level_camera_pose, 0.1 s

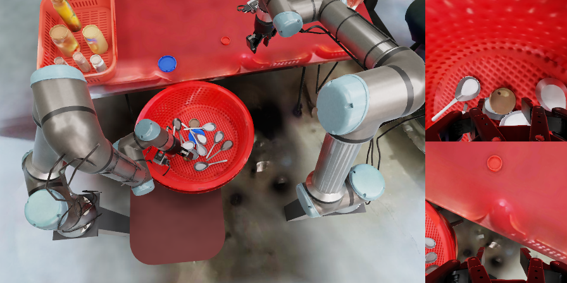R 180 952 742, 0 100 0, 83 0 56, 54. L -127 1206 377, 35 94 0, -82 31 49, 58. Camera 1116, -1 94 34, 100 1 0
R545738436500600500583500556054 L468802344535594500418531549058

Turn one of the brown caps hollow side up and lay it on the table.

R545738436501600500583500556055 L470805344536593500418531549057
